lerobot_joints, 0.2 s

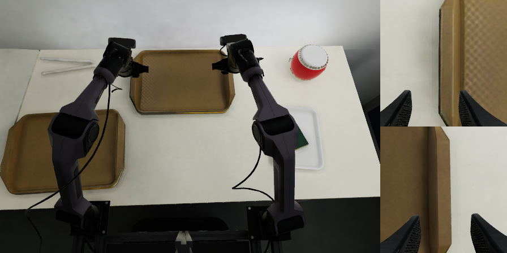R joints 9 135 -126 -9 65 14, 540 -181 149, 37 -9 -92, 7 -99 12, 46. L joints -17 124 -109 15 61 -21, 506 222 146, 35 14 -93, 6 -99 -12, 46. Camera -12 -13 942, 36 -1 -93, 3 -100 2
{"right_j1.pos": 8.7, "right_j2.pos": 135.1, "right_j3.pos": -125.5, "right_j4.pos": -9.4, "right_j5.pos": 65.4, "right_j6.pos": 14.2, "right_grip.pos": 46, "left_j1.pos": -17.3, "left_j2.pos": 124.0, "left_j3.pos": -109.1, "left_j4.pos": 14.8, "left_j5.pos": 61.4, "left_j6.pos": -21.5, "left_grip.pos": 46}

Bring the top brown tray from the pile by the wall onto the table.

{"right_j1.pos": 8.7, "right_j2.pos": 135.4, "right_j3.pos": -125.8, "right_j4.pos": -10.2, "right_j5.pos": 65.5, "right_j6.pos": 14.4, "right_grip.pos": 46, "left_j1.pos": -18.3, "left_j2.pos": 126.3, "left_j3.pos": -112.3, "left_j4.pos": 15.9, "left_j5.pos": 62.9, "left_j6.pos": -22.4, "left_grip.pos": 46}
